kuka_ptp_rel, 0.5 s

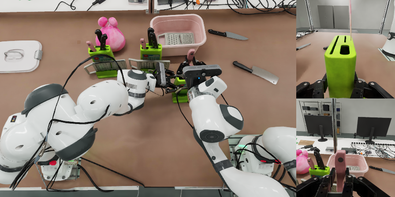R joints -8 -73 74 -156 14 164 57, 341 -143 388, 94 4 -34, 5 -100 2, 24. L joints 89 -41 -143 -114 -142 126 140, 350 -142 136, 7 -94 -34, -100 -7 0, 49. Camera -45 29 1035, 32 1 -95, -1 -100 -1

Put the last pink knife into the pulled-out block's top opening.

R: PTP_REL {A1 -0.59, A2 -0.46, A3 2.09, A4 0.07, A5 0.53, A6 0.71, A7 1.56}
R: GRIP(0.1)
L: GRIP(9.0)
